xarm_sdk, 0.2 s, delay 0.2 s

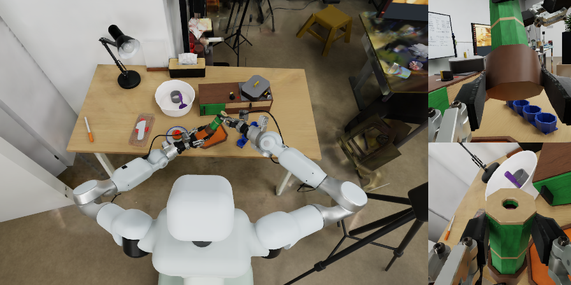R 581 -62 233, 66 69 -30, 39 -65 -65, 38. L 544 -6 161, 47 -86 19, -88 -48 -1, 50. Camera -146 -24 1243, 50 -1 -87, 2 -100 2
right.set_servo_cartesian([581.3, -61.9, 233.4, -114.6, -44.5, -26.0])
right.set_gripper_position(328)
left.set_servo_cartesian([544.0, -6.2, 161.4, -2.0, -78.9, 120.8])
left.set_gripper_position(431)

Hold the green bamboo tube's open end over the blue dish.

right.set_servo_cartesian([584.8, -109.8, 228.1, -125.7, -55.4, -19.5])
right.set_gripper_position(0)
left.set_servo_cartesian([578.7, 39.6, 140.3, 159.8, -89.5, -36.9])
left.set_gripper_position(66)
